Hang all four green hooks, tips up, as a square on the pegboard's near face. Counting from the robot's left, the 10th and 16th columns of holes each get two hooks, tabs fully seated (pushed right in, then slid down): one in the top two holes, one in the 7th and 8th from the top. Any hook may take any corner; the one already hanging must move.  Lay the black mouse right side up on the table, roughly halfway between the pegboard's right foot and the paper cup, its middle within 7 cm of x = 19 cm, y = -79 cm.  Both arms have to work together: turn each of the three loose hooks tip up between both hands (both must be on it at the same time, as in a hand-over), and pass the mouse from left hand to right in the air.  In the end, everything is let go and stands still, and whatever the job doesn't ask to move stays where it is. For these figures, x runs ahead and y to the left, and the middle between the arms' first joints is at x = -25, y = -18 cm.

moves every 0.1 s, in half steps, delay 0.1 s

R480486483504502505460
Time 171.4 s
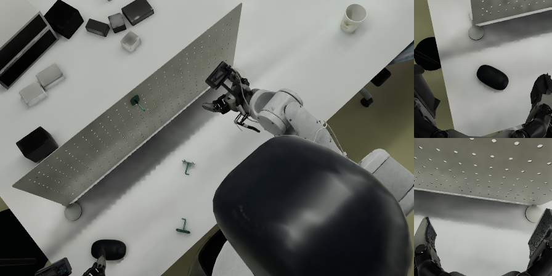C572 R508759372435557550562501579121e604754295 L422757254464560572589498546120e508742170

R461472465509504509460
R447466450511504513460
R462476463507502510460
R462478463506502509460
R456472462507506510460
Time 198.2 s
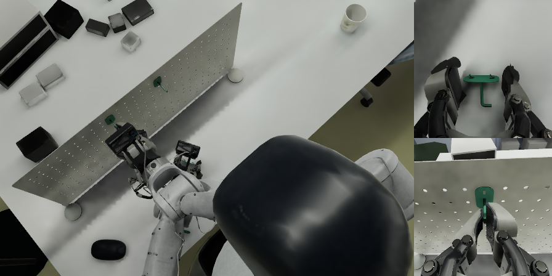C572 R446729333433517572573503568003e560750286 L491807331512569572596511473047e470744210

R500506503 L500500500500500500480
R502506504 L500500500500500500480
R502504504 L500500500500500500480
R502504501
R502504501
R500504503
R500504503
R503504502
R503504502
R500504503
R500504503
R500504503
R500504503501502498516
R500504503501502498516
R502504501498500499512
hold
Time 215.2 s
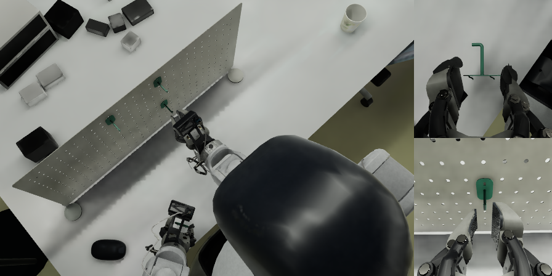C572 R479768355431515571572502569018e598756287 L485797280509581558594511469045e466731167

R512494479494476501500 L479472547524524517490
R511490488496476499500 L476476547523524519490
R508490489496476499500 L476476547523524519490
R506488487496476502500 L478474545523522519490
R508490489494476501500 L478474545523522519490e488502516
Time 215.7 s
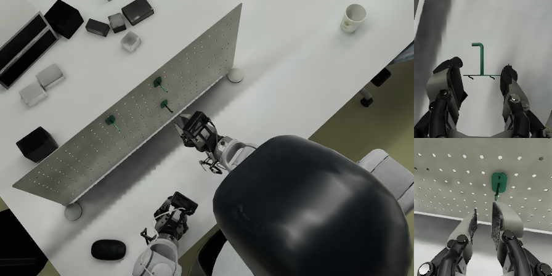C572 R481766349417518553555507583018e608753291 L481789293512567573582534454045e461730171

R509492491496476499500 L479472547523524519490
R507490490497476500500 L480472549524522517490
R507490490494476501500 L481470551524522517490
R507490490494476501500 L484472547524524517490
R506488492497478500500 L484468547523524519490
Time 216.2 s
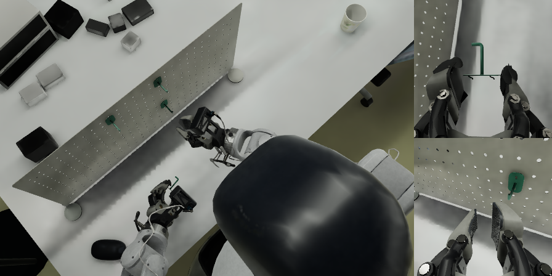C572 R482763345407519532535513593018e615750298 L477781305520552583564557449045e457730176

R506490492497478500500 L484468547523524519490
R506488492494476501500 L487466550524524517490
R507490493494476501500 L485468548524522517490
R505492493497476500500 L488466548524522517490
R505494493496476499500 L488464548524524517490
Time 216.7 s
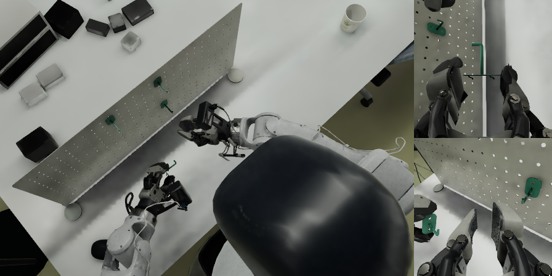C572 R483760341402518509513519597018e618747306 L475773317532537587542577452045e452729185

R505492493496476499500 L490462549524524517490
R505492493494478501500 L490462549525522520490
R506492495496480502500 L492464543522520518490
R505494496497482500500 L493470537520518514490
R504496498498486499500 L494476530516514512490
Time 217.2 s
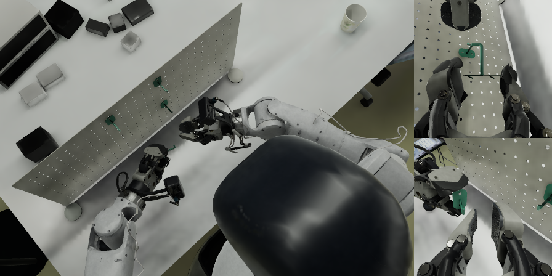C572 R483758338402517488492524597018e618745313 L474763328546524586520591464045e448729196

R502500501498492499500 L496488517508508506490
R501502498498494499500 L495490514507506505490
R502500497498492499500 L497490515508508506490
R502500497500492500500 L498488516508508506490
R503500500500494500500 L498490513507506505490
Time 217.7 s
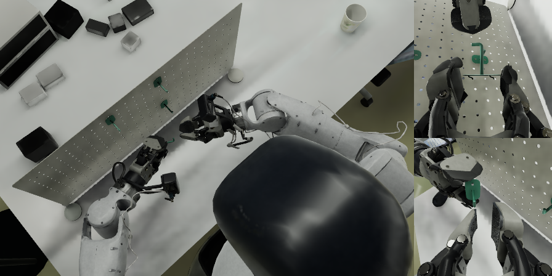C572 R484757337404516479484525595018e616744316 L473760332551520583512595471045e447728202

R502502497498494499500 L496490512505504503490
R502500497 L496490512504504505490
R501502498498494499500 L497490510505506506490
R502500497500494500500 L499492509507506505490
L498498506
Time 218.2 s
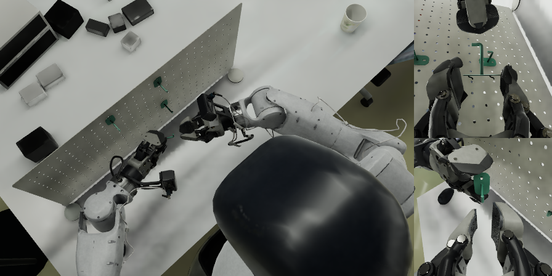C572 R484756336405516474479527594018e616743318 L473757335555518582506597475045e446728205

hold
hold
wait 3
R487500498
R475498494503498500500
R479496495
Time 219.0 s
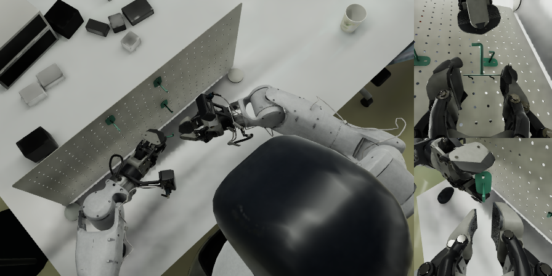C572 R483756336405516473478526594018e615743319 L473757336555517582506597475045e446728206

R482496497
R482500497
R482500497
R488500499
R488500499
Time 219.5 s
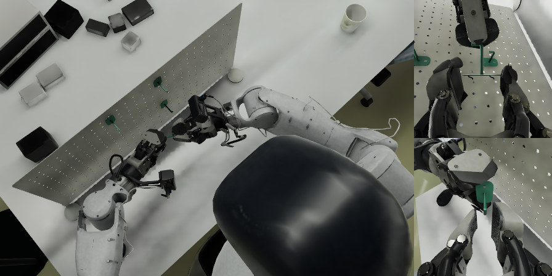C572 R479756335405516473477525594018e611744319 L473757336555517582506597475045e446728206

R487502498
R485502497
R485502497
R491500499498500499483
R497500500498500499483
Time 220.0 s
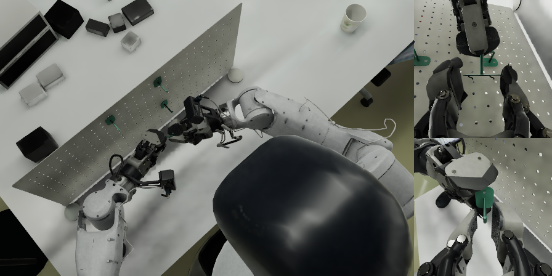C572 R476756334405517473477525594013e608745319 L473757336555517582506597475045e446728206

R499500502500500500492
hold
hold
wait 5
L500500500500500500517
L500500500500500500517
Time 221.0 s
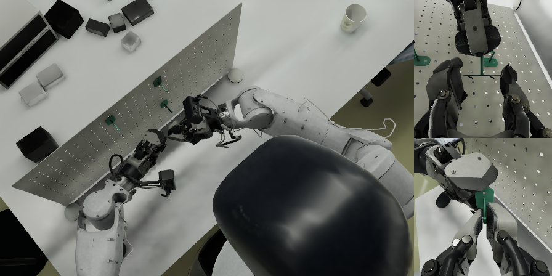C572 R476756334405517473477525594003e608745319 L473757336555517582506597475046e446728206

L500500500500500500514
hold
hold
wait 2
R499500502 L499496470493500500500
R499500504 L498494440486500500500
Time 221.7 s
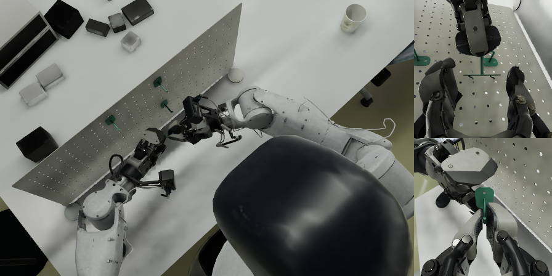C572 R476756334405517473477525594003e608745320 L473757335555518581506597475061e446727205

R500500507 L493492427482500502500
R500502507 L480510435477500501531
R499502509 L464526443474500502531
R500502507 L460532452476500503519
R489504502503510500498 L458530456476500503500
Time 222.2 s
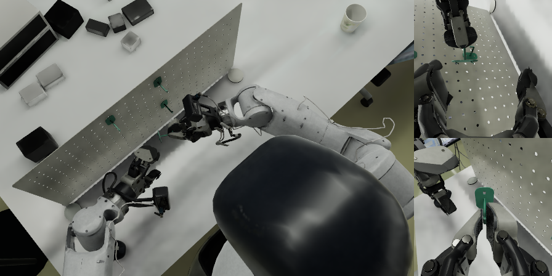C572 R475757336405517473478525594003e607746319 L469760319556534576505590457089e442721194

R480510498504520498498 L456532452474500502500
R479508488503520500498 L455532456477500501500
R478510482503522500498 L456532454476500503500
R477512481506524499498 L454534450473500503500
R477510477504520501498 L454532455476500503500
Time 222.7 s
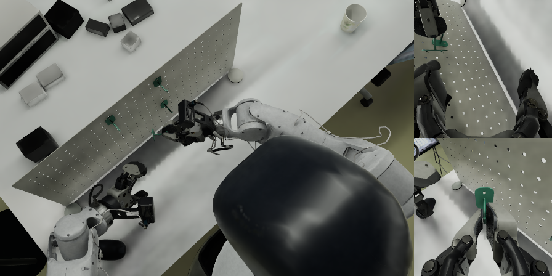C572 R470759336402519492496521598003e606749313 L460768308556550566503578438091e439715191

R476508478503520500498 L455532456476500503500
R475510480504524498498 L454534450473500503500
R476508478504522498498 L455532453476498503500
R476510478503520500498 L455530453476498503500
R474510482504524501498 L455532449472500502500
